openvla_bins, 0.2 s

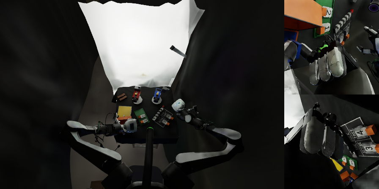R 305 139 1205, 0 54 84, 39 77 -50, 97, tips 26 133 65, 32 7 74, 20 72 4, 37 72 -9, 51 70 -22. L -90 254 1189, 3 54 84, 99 -11 4, 6, tips 28 -88 78, 26 -55 80, 14 -73 20, 29 -74 7, 44 -78 -6. Camera 1182, -1 -54 -84

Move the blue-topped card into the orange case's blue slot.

128 128 128 128 128 128 255 128 128 128 128 128 128 128 128 128 128 128 128 128 128 128 128 128 128 128 128 128 56 128 128 128 128 128 128 128 128 128 128 128 128 128 128 128
